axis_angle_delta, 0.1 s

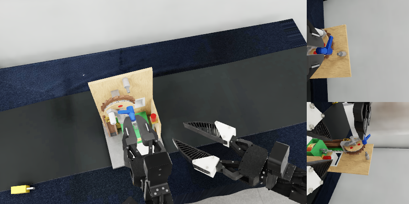R 418 -114 226, 68 68 -28, 71 -71 -1, 49. L 454 5 294, 98 7 -19, 5 -99 -11, 14. Camera 151 24 1007, 43 -10 -90, -22 -97 0

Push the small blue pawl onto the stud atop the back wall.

right position: 0.0 0.0 0.0; gripper: 5.0
left position: 2.9 -0.6 0.0; rotation: 0.56 -0.79 0.25 1.9; gripper: 0.0
